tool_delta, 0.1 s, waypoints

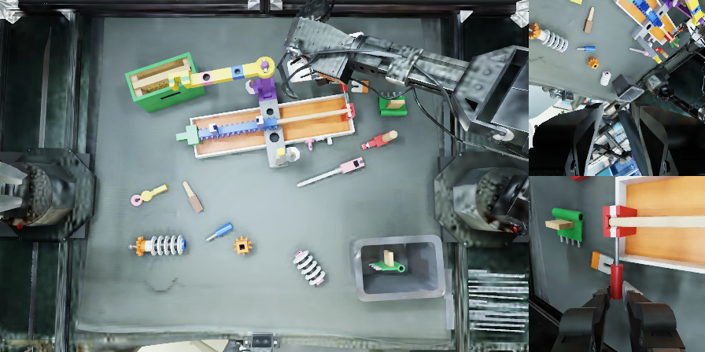R 161 669 262, 49 87 7, -86 50 -14, 12. L -307 388 11, 68 73 -1, 51 -46 73, 27. Camera 717, 0 100 7, 100 0 0

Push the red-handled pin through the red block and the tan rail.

R500500500500499500496 L500500500501499500501
